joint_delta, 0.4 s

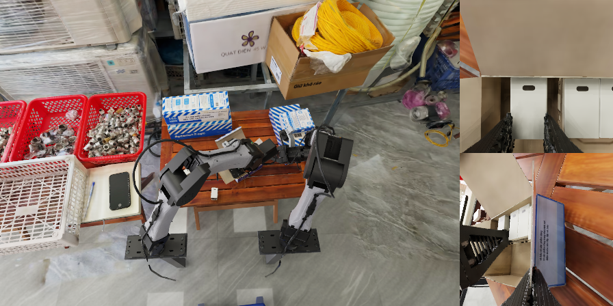R joints -20 110 58 -50 -61 -40, 312 -186 65, 22 85 -48, 34 -52 -78, 1. L joints -56 122 87 -54 -27 -88, 290 -57 38, 39 24 -89, 53 -85 1, 22. Camera -166 -27 983, 48 -1 -88, -3 -100 -1

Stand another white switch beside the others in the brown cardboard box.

R500500500500500500499 L500499501498500500515
